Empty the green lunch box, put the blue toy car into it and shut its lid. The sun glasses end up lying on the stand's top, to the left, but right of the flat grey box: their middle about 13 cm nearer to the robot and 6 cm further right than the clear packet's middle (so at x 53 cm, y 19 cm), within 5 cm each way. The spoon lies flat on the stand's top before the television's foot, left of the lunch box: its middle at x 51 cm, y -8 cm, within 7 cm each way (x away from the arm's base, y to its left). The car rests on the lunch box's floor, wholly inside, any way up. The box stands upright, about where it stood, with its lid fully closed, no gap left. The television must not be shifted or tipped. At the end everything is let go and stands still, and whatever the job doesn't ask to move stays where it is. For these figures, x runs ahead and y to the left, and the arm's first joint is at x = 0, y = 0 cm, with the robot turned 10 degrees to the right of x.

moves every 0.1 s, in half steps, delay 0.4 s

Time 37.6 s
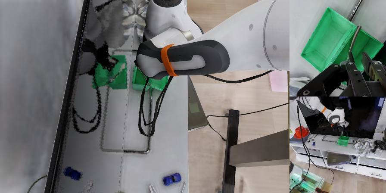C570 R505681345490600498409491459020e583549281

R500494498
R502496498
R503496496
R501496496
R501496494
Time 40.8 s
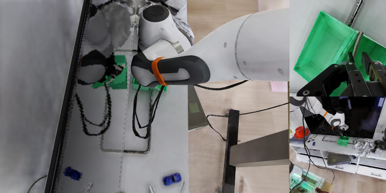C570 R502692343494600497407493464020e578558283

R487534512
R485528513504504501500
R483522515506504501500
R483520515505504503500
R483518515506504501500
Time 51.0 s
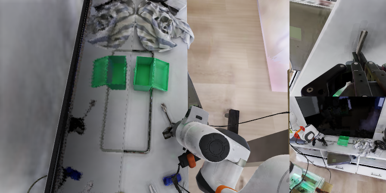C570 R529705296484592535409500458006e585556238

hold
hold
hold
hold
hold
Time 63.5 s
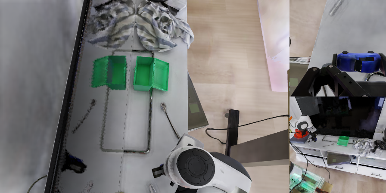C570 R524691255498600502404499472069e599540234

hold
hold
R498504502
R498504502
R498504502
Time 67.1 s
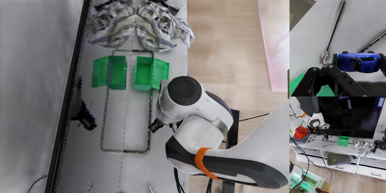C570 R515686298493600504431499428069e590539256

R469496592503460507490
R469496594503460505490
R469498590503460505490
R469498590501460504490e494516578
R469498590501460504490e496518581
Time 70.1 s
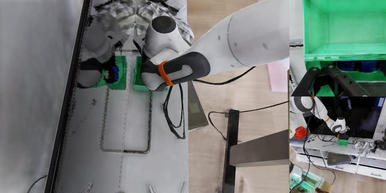C570 R502704350487599502488500401069e579564295

R495500503
hold
hold
R497500495
hold
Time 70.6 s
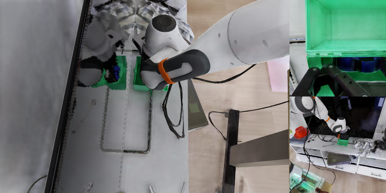C570 R500703351484599502490500401069e580564296

hold
hold
hold
R502500500502500500514
R502500500502500500510
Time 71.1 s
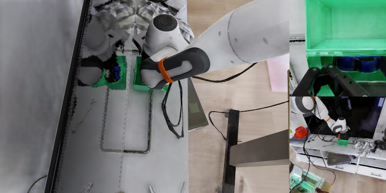C570 R500703351483599501490499401069e580564297

R502500500500500498510
R502500498500500498505
hold
hold
hold
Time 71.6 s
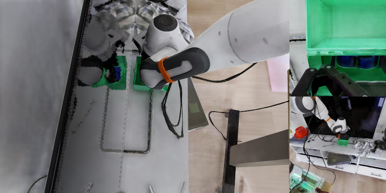C570 R500703351483599501490500401079e580564297

R504500501
R505500503
R504500501
hold
R507486497
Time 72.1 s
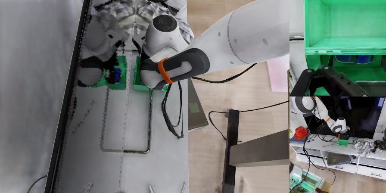C570 R500703351483599501490500400079e580564297

R511470496
R519440496
R526410493
R537402487489510504500
R547404481480520506500
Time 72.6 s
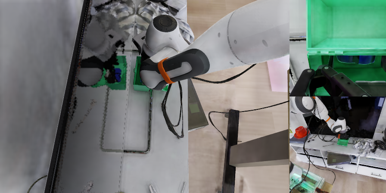C570 R500703352483599502490501400079e580563296

R558422477469530510493
R562438476465536513493
R560448476462538515490
R556452475462536517500
R552456474461534519492
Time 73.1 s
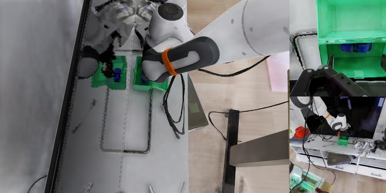C570 R503691353481598500483497402078e584554296

R549456471461534521500
R546462473461534521493
R544464472463534521500
R542470474463534519500
R540474474465536519500
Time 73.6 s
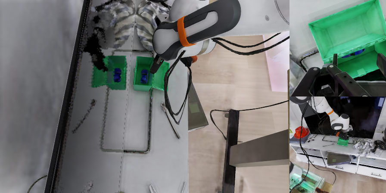C570 R511687352471595487461476411066e591547302

R538478475465536519500
R538480475465536519500
R537484477465534521500
R535486479465534521500
R535490479467536522500
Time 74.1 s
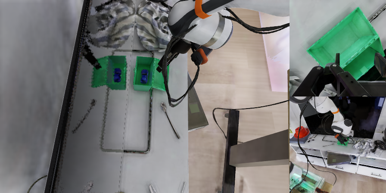C570 R519685350455586476443451434060e600543311

R533494480467536520500
R533500480467536520495
R531504480467536520495
R528508483467536522495
R526512483467536522500
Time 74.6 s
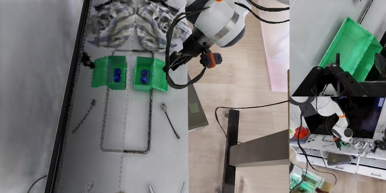C570 R525686348439574472436433462060e606542317

R519518486467536520500
R511522488470534518500
R494530491479522514500
R479532492488512510500
R471530494494504507500
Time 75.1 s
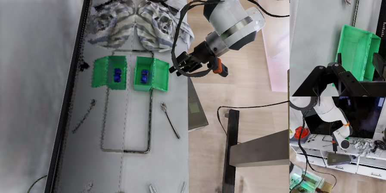C570 R530689346427563474437423490055e610544323

R466524497499502506500
R467520501
R471516502
R475516501
R476514499
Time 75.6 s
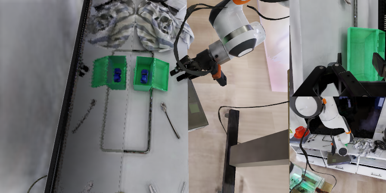C570 R530696345421556477441419506055e611550328

R476516499
R478516499
R480512498
R484508499
R488504498
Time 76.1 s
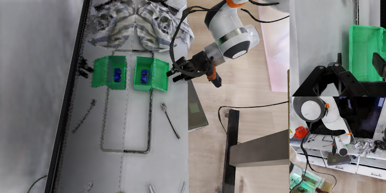C570 R527699346420555477442419507055e610554330

R490502498
R492500498
R493500496
R495500497
hold
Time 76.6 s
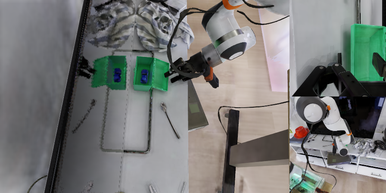C570 R525701346420555477443418507055e608557330

hold
R502502502
R503500505
R503500505
hold
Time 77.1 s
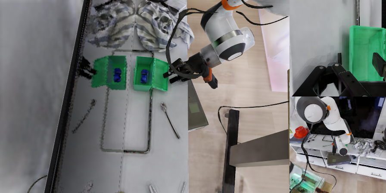C570 R524700345419555477443418506055e608557330

hold
hold
hold
hold
hold
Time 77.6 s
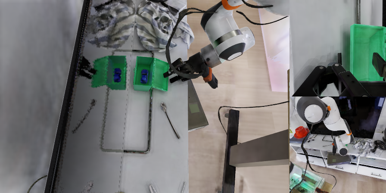C570 R524701346419555478443418506055e609557331

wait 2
R486500499
R473500501
R461500500
R455504501498498500500
R465506499
R478508498
R488500498497500495500
R495490497497500495500
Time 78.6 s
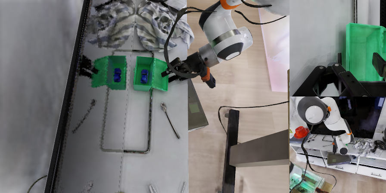C570 R520700346419554478444417505055e608558331

R503480496
R511472496
R517464495
R522456494
R526452491
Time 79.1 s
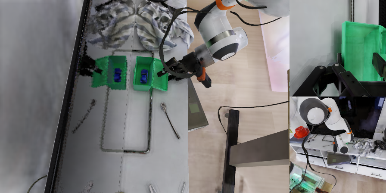C570 R517700346419553478444417505055e607559330

R531450490
R529456490
R526466491
R528486492
R529504490
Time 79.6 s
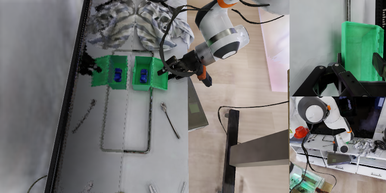C570 R518697347419554478444417505055e607557330

R528504492
R518510493
R507514493
R503516495
R498516498
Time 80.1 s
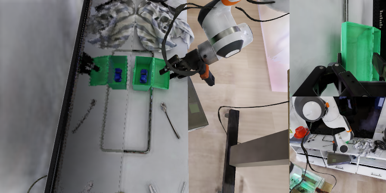C570 R520696346419555478443418505055e608555329

R492514500
R487510502
R484508501
R480508498
R484506497
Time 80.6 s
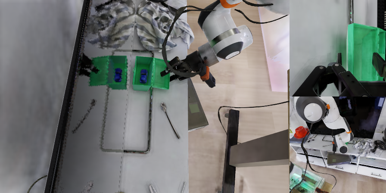C570 R521698346419555478443418506055e608556330

R491504496
R495502497
hold
hold
hold
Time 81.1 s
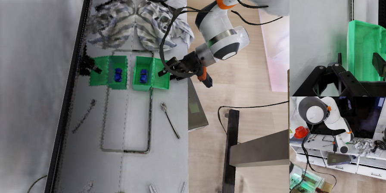C570 R518700346419554478443418506055e607558330

R501500496
R495500497
R490500500
R485500503498498498500
R485502505
R485504505500496498500
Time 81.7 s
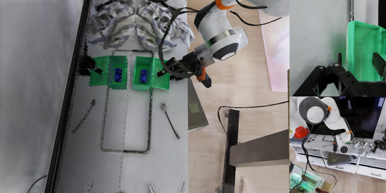C570 R517700346419554477444418505055e606559330

R495500505
R504496503
R510490502
R514486501
R516482501
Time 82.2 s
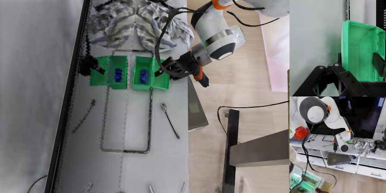C570 R514699346419554477443418505055e605559329

R518476500
R520470500
R523466497
R526464495
R526464493
R524462493
R524460493
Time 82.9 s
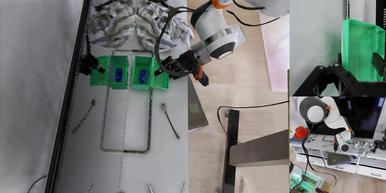C570 R514698347419554477443418505055e605558329

R524460493
R524458493
R524462495
R524460495
R524460495
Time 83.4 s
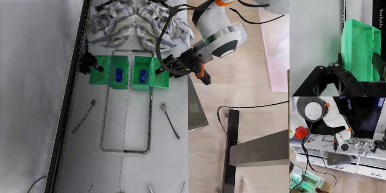C570 R515696347420555477443418504055e606556328

R522460494
R522458494
R522462494
R520460494
R520460494
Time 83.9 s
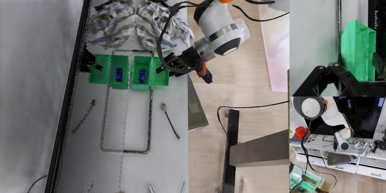C570 R516692347420555477443418504055e607553327

R520460494
R520458494
R520462492
R518462491
R516462493
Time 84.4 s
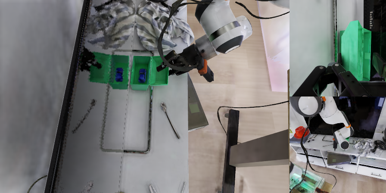C570 R516689347420555477443418504055e608550325

R516462493
R514460493
R514466491
R512466490
R508466489
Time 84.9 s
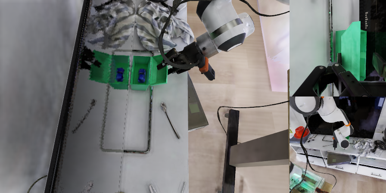C570 R516686347420555477443418504055e608547324

R506464489
R504464489
R503464486
R501466486
R501466486
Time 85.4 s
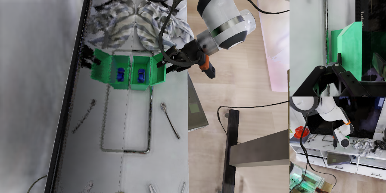C570 R516682348420555477443418505055e609545323

R500468488
R498470487
R497472487
R494472489
R496474491
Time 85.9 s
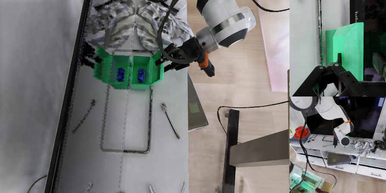C570 R514679348419554477443418505055e609544322

R500478492
R501482494
R505486495
R505488495
R505488495
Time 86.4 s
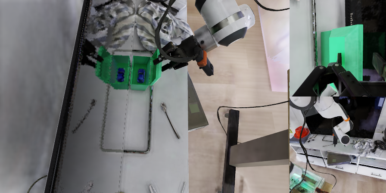C570 R512677347419554476443418505055e609543321

R505488495
R505488495
R507490495
R507494495
R509496496
R507500497
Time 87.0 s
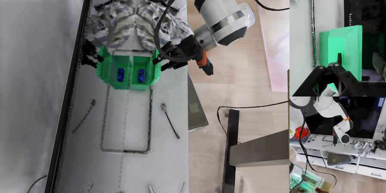C570 R512676347420554476443418505055e609542320

R504500499
hold
hold
hold
hold
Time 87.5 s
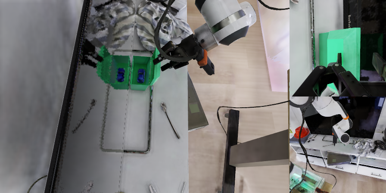C570 R512674346420555476442418504055e610541320

R489496502
R481492502
R467490503
R456488507
R445494511
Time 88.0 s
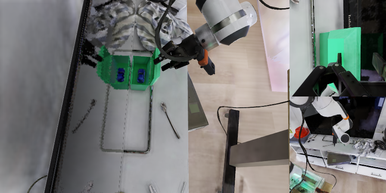C570 R513674347420555476443418505055e610541320

R438500512
R435512509
R433524509
R435536509
R439544510
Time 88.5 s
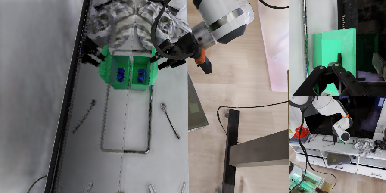C570 R507671347419554476443418505055e609541319

R451542510
R457544510
R463542511
R465540509
R472540508
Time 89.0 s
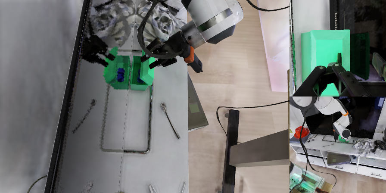C570 R500671347420554476443418505055e606544319

R476540505
R481542504
R483536505
R483536505
R483534505
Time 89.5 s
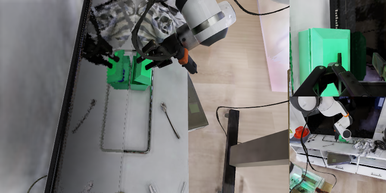C570 R496675348419554475443418505055e604548320

R485532505
R485528505
R485526505
R485524505
R485522505
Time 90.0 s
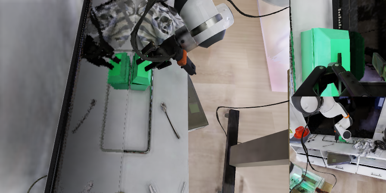C570 R496677348420554475443418506055e603550321

R485522505
R487522503
R491518502
R498516502
R502516502
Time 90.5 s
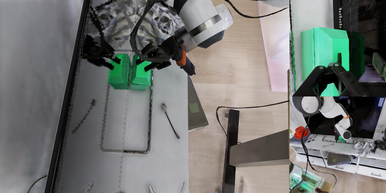C570 R495678348420554475443418506055e602551321

R504516501
R506516501
R514486501
R522454501
R554422497498502498516
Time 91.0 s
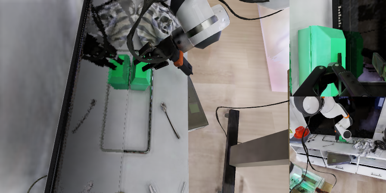C570 R493679348420554476443418504055e601551321

R585392493498500498516
R617370485496500497531
R604388480496500499522
R618384473494500501517
R590416467493498503512
R570440467491498502500
R547460469493496503500
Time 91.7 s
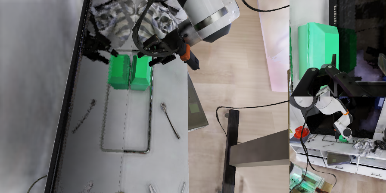C570 R501667351420556478442419503076e606542317

R532472472493496503500
R525478477493496503500
R522478480493498503500
R521478486493498503500
R516480491
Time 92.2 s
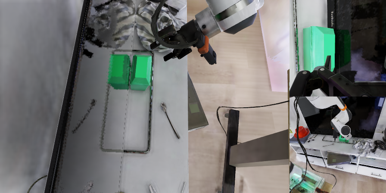C570 R510660349420556478442419503087e614532313

R509486496
R502494498
hold
R496506499
R494506501
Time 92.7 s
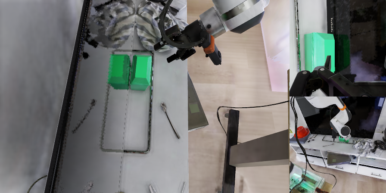C570 R513657347420555475443418505087e615530312

R494506501
R494506501
R494506501
R494506501
R494506501
R495506503
R495504503
R495502505
R495502505
R497500504
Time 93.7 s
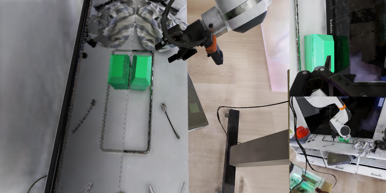C570 R513656346420554475443418505087e616529311

hold
hold
hold
hold
hold
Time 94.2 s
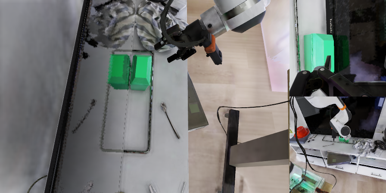C570 R513657347420554475443418505087e616530312

hold
hold
hold
hold
hold
